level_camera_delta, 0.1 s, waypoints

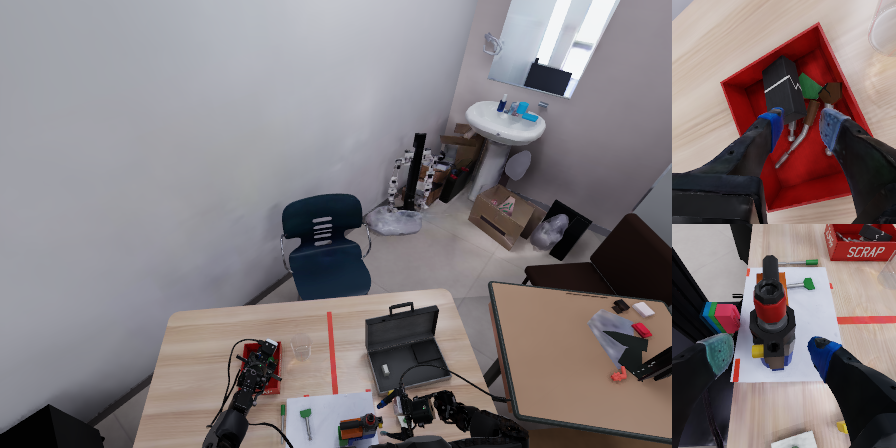R 121 1095 280, -88 46 -6, -6 1 100, 61. L -261 1167 484, -1 77 63, 89 29 -35, 30. Camera 1256, -1 71 70, 100 1 0

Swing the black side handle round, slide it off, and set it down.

R499499500500500501501 L510480490501499501501
